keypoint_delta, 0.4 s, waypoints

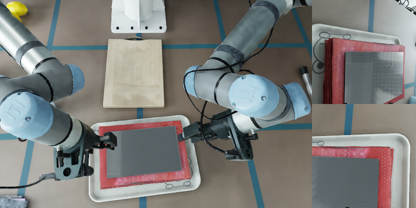R -131 658 151, 26 96 4, -96 27 -11, 66. L 125 647 181, -64 77 -7, -76 -64 -9, 61. Camera 799, 4 91 41, 100 -5 0

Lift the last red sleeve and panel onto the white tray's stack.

R497492499496501499504499501 L505494500504503502497497500
